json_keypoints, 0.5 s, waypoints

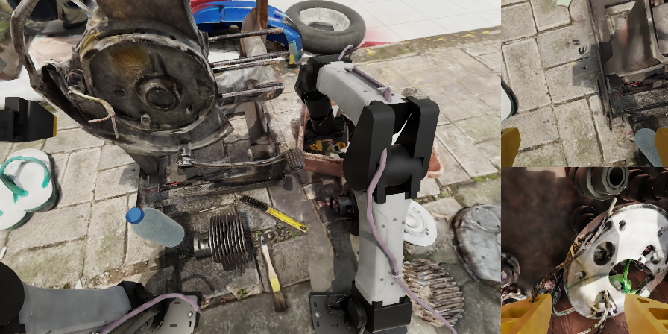R 417 -234 79, -15 -44 -88, -26 -84 47, 49. L 282 393 313, 48 -2 -88, -2 -100 2, 94. Camera 53 3 565, 51 1 -86, 0 -100 -1
{"right": {"points": [434.9, -181.3, 184.7, 426.0, -205.3, 62.5, 408.0, -263.6, 94.7]}, "left": {"points": [224.9, 395.5, 418.0, 281.2, 335.9, 313.4, 283.1, 449.9, 311.7]}}

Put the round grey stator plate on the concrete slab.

{"right": {"points": [439.0, -181.9, 154.0, 426.1, -218.6, 35.3, 408.9, -273.4, 74.4]}, "left": {"points": [224.8, 395.5, 418.1, 281.2, 335.9, 313.5, 283.1, 449.9, 311.8]}}
